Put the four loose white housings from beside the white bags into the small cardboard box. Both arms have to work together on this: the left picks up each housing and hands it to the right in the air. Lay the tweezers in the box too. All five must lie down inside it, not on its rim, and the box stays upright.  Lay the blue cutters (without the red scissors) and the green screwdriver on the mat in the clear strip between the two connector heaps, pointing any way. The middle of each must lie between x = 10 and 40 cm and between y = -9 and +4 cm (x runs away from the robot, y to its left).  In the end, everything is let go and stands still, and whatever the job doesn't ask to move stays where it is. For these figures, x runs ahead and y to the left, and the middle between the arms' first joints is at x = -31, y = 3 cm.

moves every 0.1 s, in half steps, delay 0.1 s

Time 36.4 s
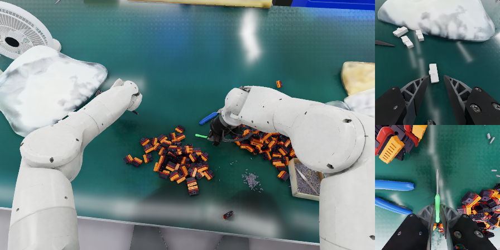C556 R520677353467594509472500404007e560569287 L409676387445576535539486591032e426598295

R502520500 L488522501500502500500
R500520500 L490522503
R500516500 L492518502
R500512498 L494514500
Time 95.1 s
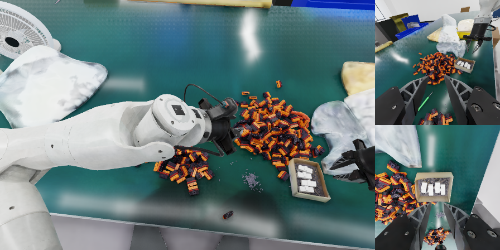C556 R613649304470595507482502402026e603545242 L533609325571557542541515410033e412586287

hold
hold
hold
hold
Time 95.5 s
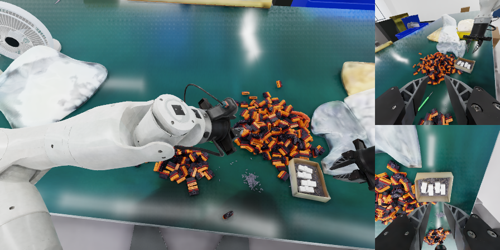C556 R613649304470595507482502402026e603545242 L533609325571557542541515410033e412586287

done
